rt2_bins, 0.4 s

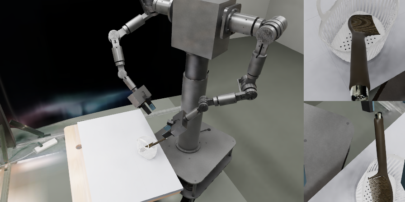R 325 -97 278, -13 72 -68, 95 29 12, 50. L 346 46 197, 41 -57 -71, -83 -56 -3, 60. Base. Camera 1239 757 1201, -61 -56 -56, -68 73 0

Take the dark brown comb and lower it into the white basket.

0 128 128 128 128 128 128 100 126 131 139 127 127 128 69 128 128 128
